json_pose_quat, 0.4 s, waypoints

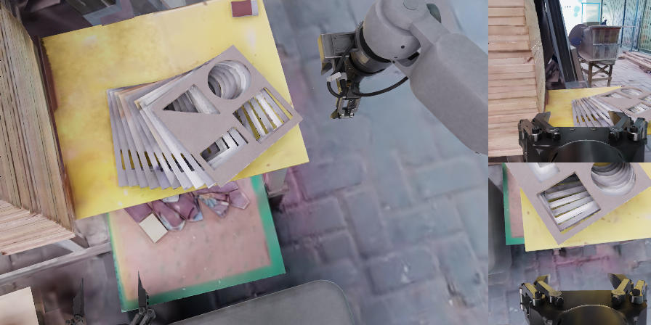R 531 -263 82, 6 21 -98, 99 -13 3, 88. L 299 195 187, 95 -16 -26, -17 -99 1, 88. Camera 171 10 1204, 24 -7 -97, -29 -96 0
{"right": {"position": [0.531, -0.263, 0.082], "rotation": [0.059, -0.747, -0.656, -0.089], "gripper": 0.088}, "left": {"position": [0.299, 0.195, 0.187], "rotation": [0.054, 0.791, -0.065, 0.606], "gripper": 0.088}}

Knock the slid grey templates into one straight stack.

{"right": {"position": [0.548, -0.261, 0.077], "rotation": [0.056, -0.728, -0.680, -0.063]}}
